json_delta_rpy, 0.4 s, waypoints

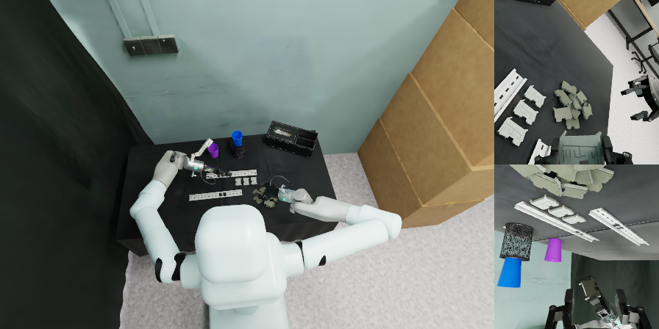R 380 -121 163, 51 65 -56, -81 58 -8, 46. L 494 39 161, -13 -89 -44, -65 -26 72, 47. Camera -177 -25 1336, 52 -3 -85, -10 -100 -2

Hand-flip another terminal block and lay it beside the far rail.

{"right": {"position": {"x": -24.3, "y": -36.6, "z": -52.8}, "rotation": {"roll": -19.5, "pitch": 9.5, "yaw": -5.7}}, "left": {"position": {"x": 19.2, "y": 9.0, "z": -58.3}, "rotation": {"roll": 13.5, "pitch": -18.2, "yaw": -15.4}, "grip": 0.51}}
